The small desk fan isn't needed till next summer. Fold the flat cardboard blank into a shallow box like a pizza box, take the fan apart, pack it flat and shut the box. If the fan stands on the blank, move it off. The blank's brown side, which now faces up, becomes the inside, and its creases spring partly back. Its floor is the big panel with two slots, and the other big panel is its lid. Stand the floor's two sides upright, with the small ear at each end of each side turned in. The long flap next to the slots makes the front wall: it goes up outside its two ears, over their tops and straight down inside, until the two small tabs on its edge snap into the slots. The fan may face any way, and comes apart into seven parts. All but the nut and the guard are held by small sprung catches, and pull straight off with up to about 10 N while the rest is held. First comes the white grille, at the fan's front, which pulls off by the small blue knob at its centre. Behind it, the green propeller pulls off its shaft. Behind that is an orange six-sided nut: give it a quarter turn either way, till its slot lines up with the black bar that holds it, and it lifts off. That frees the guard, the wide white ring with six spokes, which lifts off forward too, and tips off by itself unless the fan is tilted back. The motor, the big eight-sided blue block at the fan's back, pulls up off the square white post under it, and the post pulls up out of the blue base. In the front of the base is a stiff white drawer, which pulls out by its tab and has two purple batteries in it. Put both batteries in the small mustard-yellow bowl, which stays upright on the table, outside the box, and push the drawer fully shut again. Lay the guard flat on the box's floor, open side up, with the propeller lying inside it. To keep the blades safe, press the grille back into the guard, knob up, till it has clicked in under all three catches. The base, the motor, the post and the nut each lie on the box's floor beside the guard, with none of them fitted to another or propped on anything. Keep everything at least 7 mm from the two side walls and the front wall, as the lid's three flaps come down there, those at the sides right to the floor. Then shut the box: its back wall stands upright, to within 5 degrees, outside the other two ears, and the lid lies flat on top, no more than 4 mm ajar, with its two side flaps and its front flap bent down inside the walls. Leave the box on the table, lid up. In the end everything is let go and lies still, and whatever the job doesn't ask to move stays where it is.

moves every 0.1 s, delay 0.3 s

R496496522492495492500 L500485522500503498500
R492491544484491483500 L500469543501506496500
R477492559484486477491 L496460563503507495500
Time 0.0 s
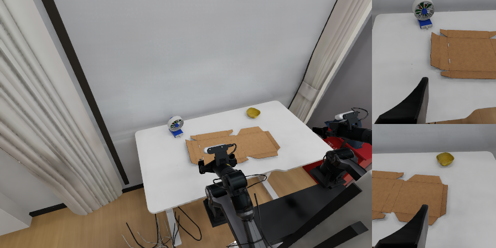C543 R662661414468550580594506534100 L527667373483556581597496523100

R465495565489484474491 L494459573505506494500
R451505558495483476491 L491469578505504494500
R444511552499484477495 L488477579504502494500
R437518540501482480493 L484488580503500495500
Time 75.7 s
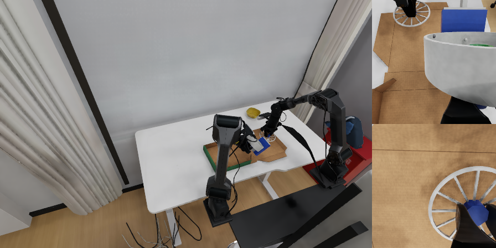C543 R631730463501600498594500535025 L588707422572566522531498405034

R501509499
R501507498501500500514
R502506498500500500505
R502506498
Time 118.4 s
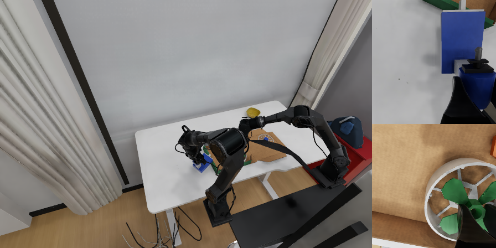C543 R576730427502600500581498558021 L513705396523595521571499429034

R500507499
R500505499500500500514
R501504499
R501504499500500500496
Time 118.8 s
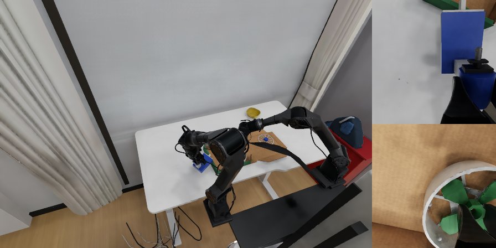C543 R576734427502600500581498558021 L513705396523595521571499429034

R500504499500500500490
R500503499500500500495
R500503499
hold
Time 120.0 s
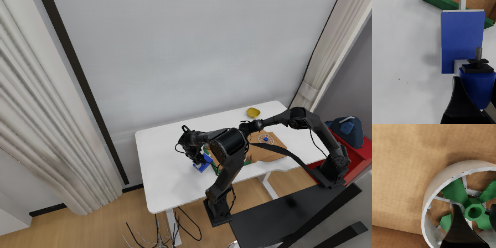C543 R576736427503600500581498558036 L513705396523595521571499429034

R499465500
R510460508500502501500
R522462515500504500500
R540477525499506500500
R556491533499507499500
R562498537499508499505
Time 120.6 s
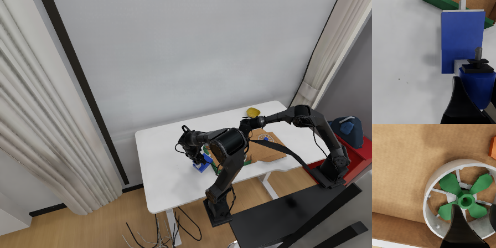C543 R577727428501600501582499558036 L513705396523595521571499429034

R559499539500509501505
R557497539500509502505
R557497538500508502500
R558497538500508502500
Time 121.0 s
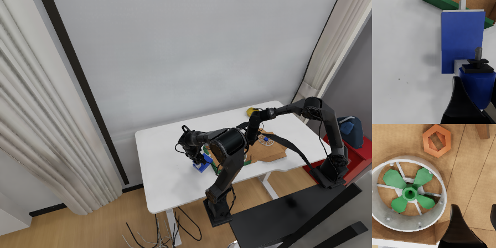C543 R595724439504600499586497551039 L513705396523595521571499429034

R558498537500508502500
R557498537500509502500
R557498537500509502500
R537498524500506502500
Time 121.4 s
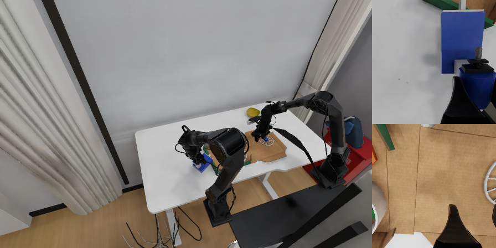C543 R616724452503600499591497542043 L513705396523595521571499429034

R517498511500503502500
R502498502
R497497499
R496497499
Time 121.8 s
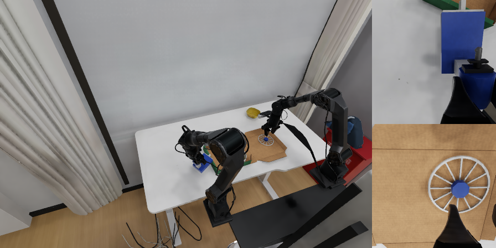C543 R633724463503600499594498534043 L513705396523595521571499429034

R497498499
hold
hold
hold
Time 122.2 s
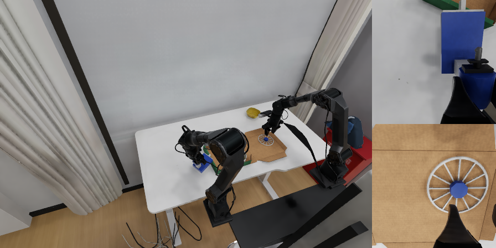C543 R633723463502600499594499533043 L513705396523595521571499429034

hold
R499511501
R498523501500499500500
R498531501
R499535499499498499500
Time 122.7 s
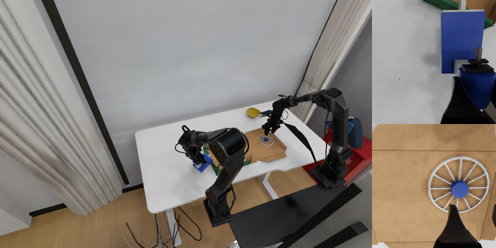C543 R632723463501600499594499533043 L513705396523595521571499429034

R499532499
R499528499
R500520499
R501513499
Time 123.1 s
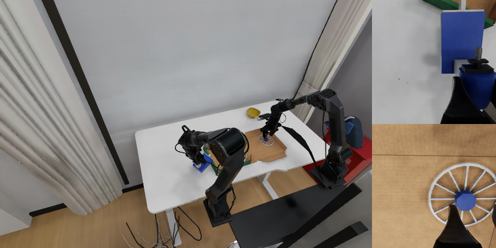C543 R632732464501600499594499534043 L513705396523595521571499429034

R501507498
R501505498
R501505498499500499487
R501504498499500499487
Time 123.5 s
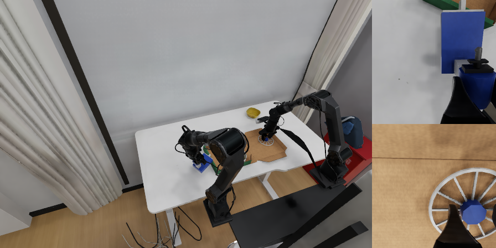C543 R631737464501600500594499535043 L513705396523595521571499429034

R502504498499500499493
R501503498
R501502499
hold
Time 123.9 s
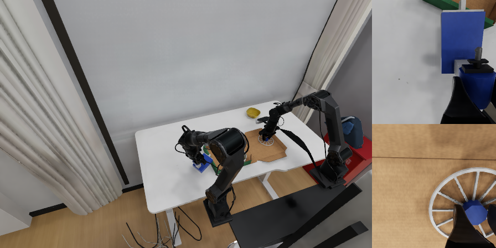C543 R631737464501600499594499535031 L513705396523595521571499429034

R500501500500500500482
R500500500500500500482
R500500500500500500488
R500500500500500500488
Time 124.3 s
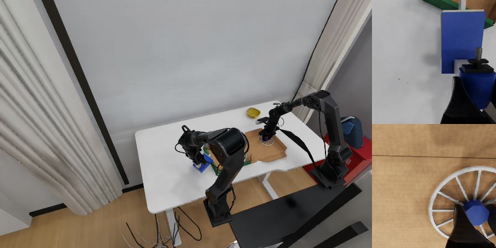C543 R632738464501600499594499535028 L513705396523595521571499429034

R500500500500500500488
R500483500
R500465500
R493456495500499501490
R485456489499497501490
R466470477499494503490
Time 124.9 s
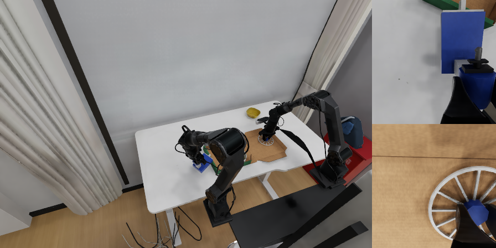C543 R631736464501600499594499535025 L513705396523595521571499429034

R450482467498492505490
R439489461498491507490
R436491459498491508490
R435491460499491508490
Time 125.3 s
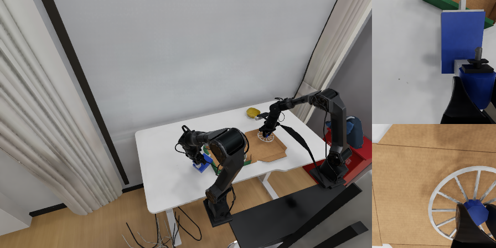C543 R625725459499600499592501540025 L513705396523595521571499429034

R434492461499491508490
R435493461499491508490
R435494460499491507490
R436495460498491507490
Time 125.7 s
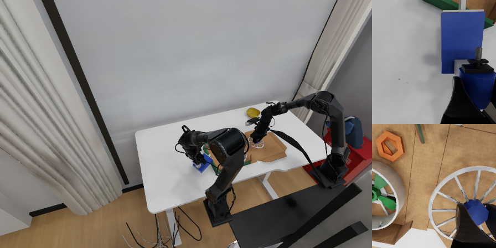C543 R605724445493600497586508551025 L513705396523595521571499429034

R435494460498490507490
R457495473498494505490
R480495486499498502490
R495496496
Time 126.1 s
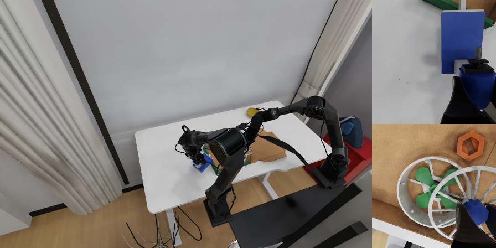C543 R583723432485599495578515561025 L513705396523595521571499429034

R499497501
R499497501
R499496501
R499497501
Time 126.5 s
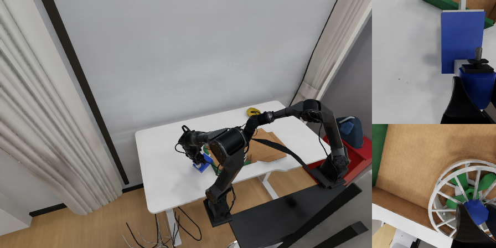C543 R575723426482598493575518564025 L513705396523595521571499429034

R500498500
R500499500
hold
R500504501499499499490
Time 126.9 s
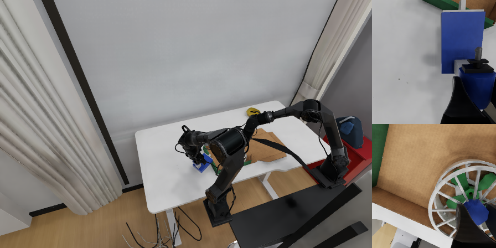C543 R575723426482598493575518564025 L513705396523595521571499429034

R500509502499499498490
R500512502
R501513501
R501512501
R500511502
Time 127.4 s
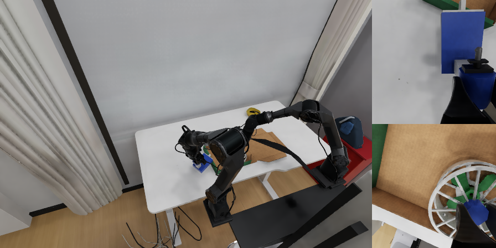C543 R575724426484598492575517564025 L513705396523595521571499429034

R502508502500500500490
R503506504
R504505504501500500490
R506505504
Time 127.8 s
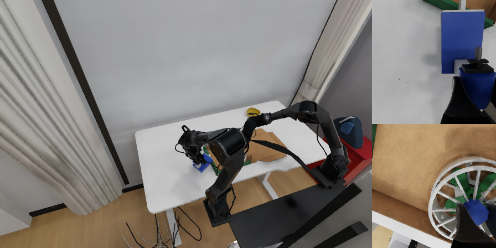C543 R576727426486599491575516564025 L513705396523595521571499429034

R505506503502500497490
R504506503502500495490
R504506502503500493490
R504505502503499492490
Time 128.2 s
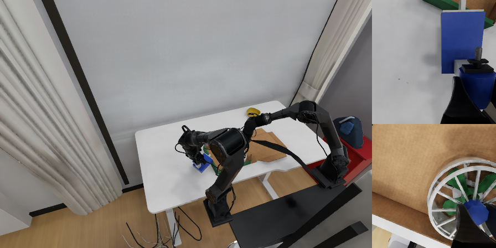C543 R577728427486599491576516563025 L513705396523595521571499429034

R505505500503499491490
R506506499503499490490
R506507499503499489490
R507507499503499488490
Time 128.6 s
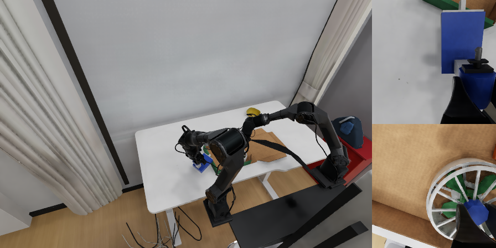C543 R577729428492600494577510563025 L513705396523595521571499429034

R509510498502499490490
R511513497501499492490
R511515496500499494490
R513518495499499494490
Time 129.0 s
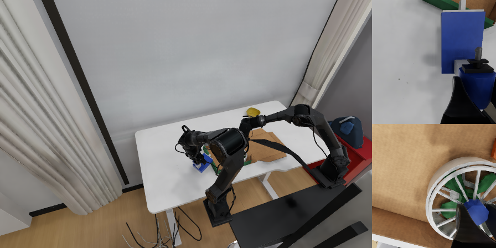C543 R577730428501600497577501563025 L513705396523595521571499429034

R514522494498499493490
R516525493498499493490
R518528493498498492490
R520531492497498491490
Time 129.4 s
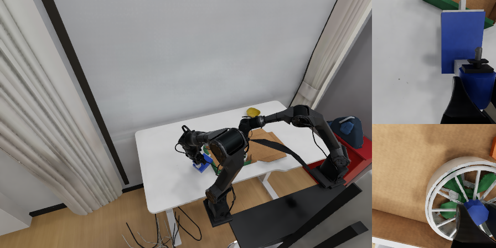C543 R577730428503600498578499563025 L513705396523595521571499429034

R520530491497499491490
R518525492498499492490
R518525492498499492490
R517525492498499492490
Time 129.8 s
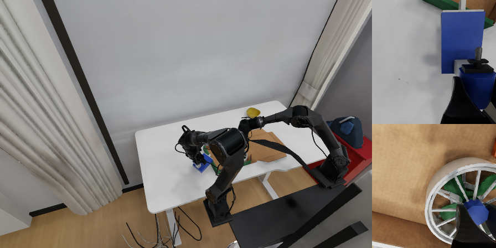C543 R578731428504600498577498563025 L513705396523595521571499429034

R517525492498499492490
R518525492498499492490
R518525492498499492490
R517525492498499492490
R513517494499499495490
R509508496500499497490
R505501498500499499490
R501494500501499501490
R497495500
R492496500
R488496500
R487498500
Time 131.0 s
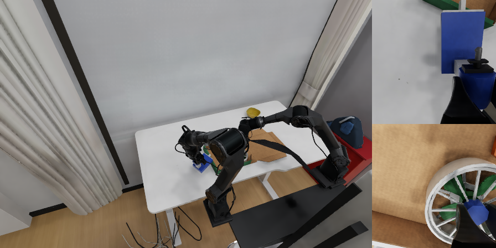C543 R578731428504600498577498563025 L513705396523595521571499429034

R492501499
R497503498
R500503498
R500502499
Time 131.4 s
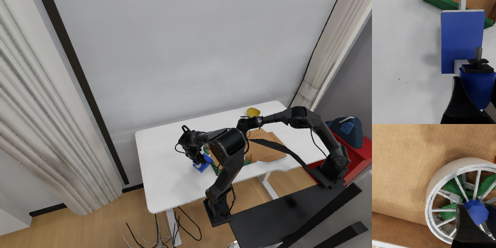C543 R574730428503600498577499563025 L513705396523595521571499429034

R500501499501499499514
R500501499501499499505
hold
hold
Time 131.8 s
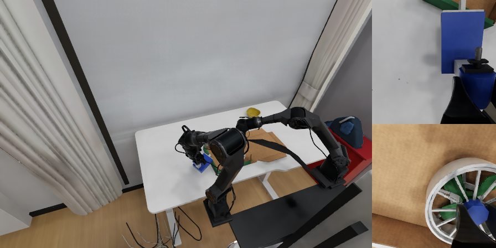C543 R574731428504600498577498563026 L513705396523595521571499429034

hold
hold
hold
R500500500500500500517
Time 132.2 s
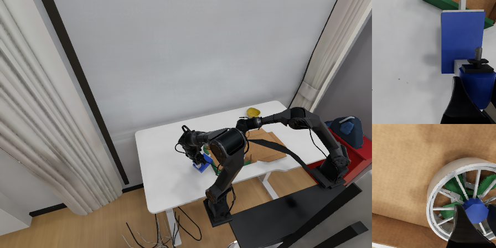C543 R574730428504600499577498564030 L513705396523595521571499429034

R500500500500500500517
R500500500500500500509
hold
hold
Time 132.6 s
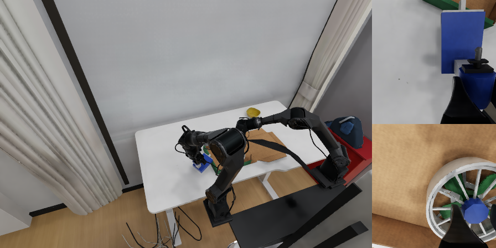C543 R574731428504600499577497564041 L513705396523595521571499429034

hold
R500482500
R500464500
R513455511500508500500
R525453522500515501500
R540460533500524501500 L519498512501500499490
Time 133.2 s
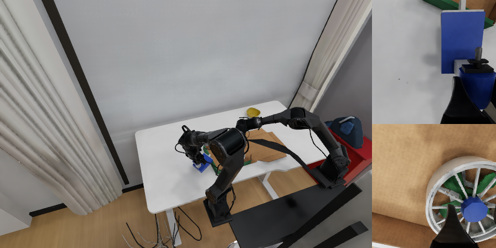C543 R574729428505600499577497564046 L513705396523595521571499429034

R553467541500530499500 L539496524
R557470542500532499500 L554495533502499498490
R557470541499533499500 L558494536503498497490
R557469541501532502500 L556493538504498497490
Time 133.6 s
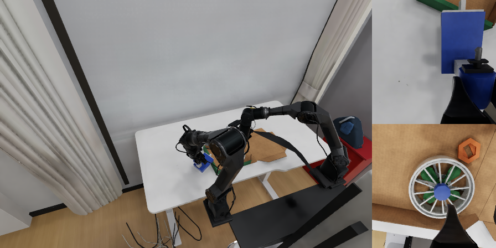C543 R581714435504600499586497551046 L516704398523595521570499428034

R557469541502532504500 L556493541504497498490
R554472538503533504500 L556493543504497498490
R549474536503533504500 L557493543504497498490
R536483527501529503500 L556494543504498498490
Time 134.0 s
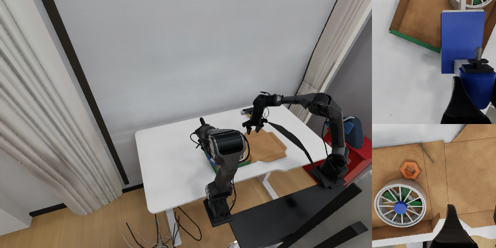C543 R600704450504600500598496517046 L536703407526594521568497427034

R526490518500524503500 L556494543505499498490
R513499509498521502495 L557493543505499498490
R505503504498519501494 L557492543506499499490
R501506502498519501493 L558492544506499498490
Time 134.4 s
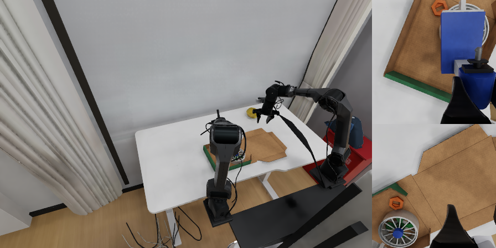C543 R615696462502600503598499483046 L555702419529593523569496428034

R499509502499519502500 L559492544506499498490
R499510502499520502495 L552497538506499498490
R499510503498520501500 L544502532505499499490
R499511503498520500495 L534510523504499499490
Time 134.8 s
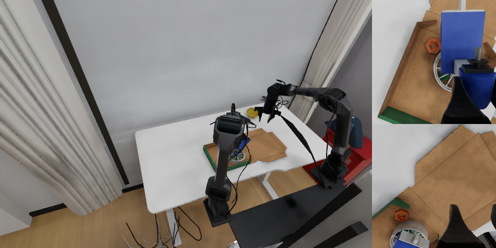C543 R617697464502600502593499463039 L574701431530592525569497428034

R498511504498519500500 L528514519504499499490
R497510505500519502495 L519508515504499499490
R497509505501519503500 L512501513505500499490
R498507504501514503500 L507494512505500499490
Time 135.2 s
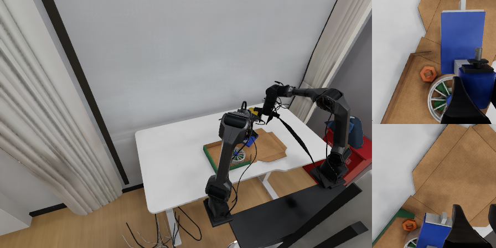C543 R617700464504600500583497445033 L587705439530592526570497428034

R499505503500508502500 L505492512506500499490
R500505501500504501500 L505493511505500499490
R501504500 L505493510505500499490
R500503500 L505494508504500499490
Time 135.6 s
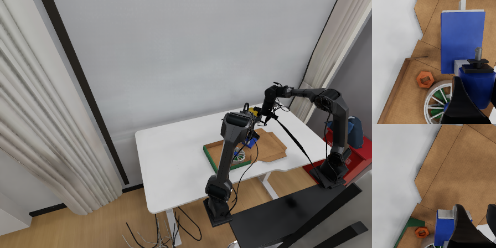C543 R616702465503600500573498431029 L589708440530592525570497429034

R500503500 L503496505
R500502500 L501498502
hold
hold
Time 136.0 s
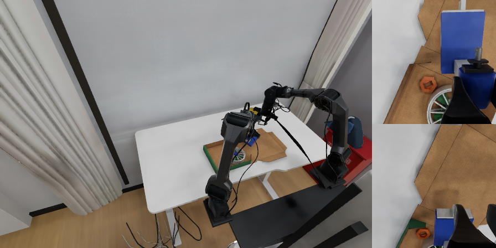C543 R616702465503600500572498430029 L590706442530591529570499429034

hold
hold
hold
R494510498
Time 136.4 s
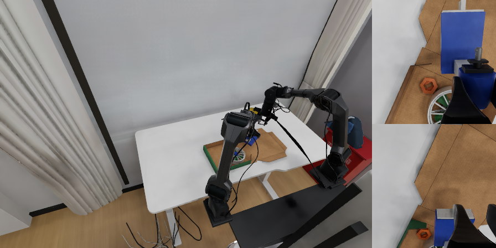C543 R616703465503600500571498430029 L590706442530591529570500429034

R488519495500501501500
R485526493
R484529491500501501500
R488527493
R493525496
R496517498
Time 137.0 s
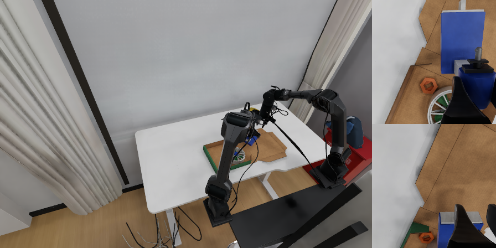C543 R614709465502600500569499428029 L590706442530591529570500429034

R497510498
R497504498
R497502498
R498502498500499500485
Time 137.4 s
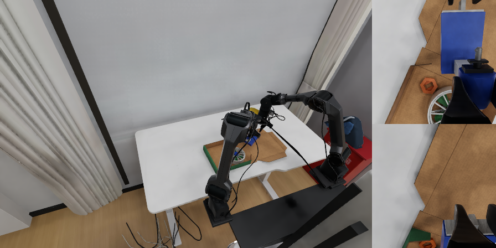C543 R612716464501600500569499428029 L590706442530591529570500429034

R498502498500499500485
R498501498500499500492
R499501498
hold
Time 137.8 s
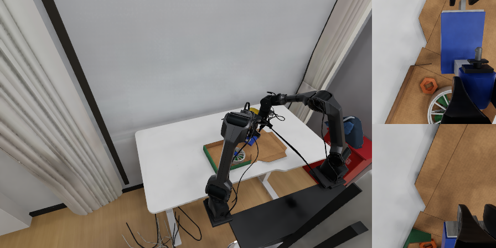C543 R612716464501600501569500428018 L590706442530591529570500429034

hold
R500500500500500500487
R500500500500500500487
R500500500500500500495
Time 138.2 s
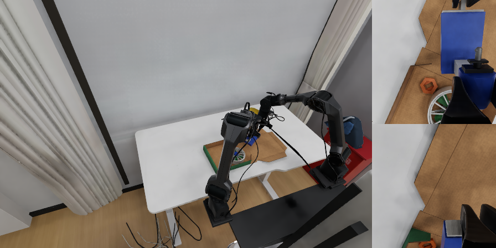C543 R612717463501600500569499428014 L590706442530591529570500429034

R500500501500500500495
R500500500500500500495
R504498504
R508496508
R514494514
R520491521
R525488526
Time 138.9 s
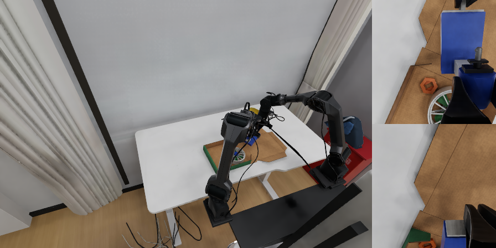C543 R612717463501600500569499428007 L590706442530591529570500429034

R528487528
R528486529
R528486529
R521489521
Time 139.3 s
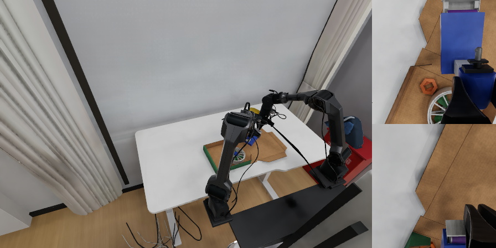C543 R616715467500600500570499428007 L591706442531590530570500429034

R513493513
R507496508
R506496507
R506496507
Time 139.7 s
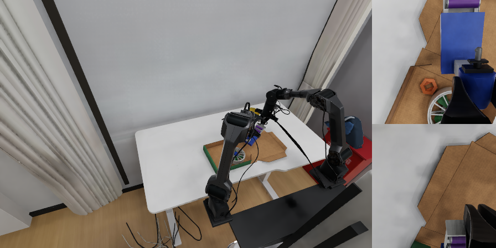C543 R622712474500600500570500428007 L591706442531590530570500429034

R506496507
R505497506
R503497504
R502498503
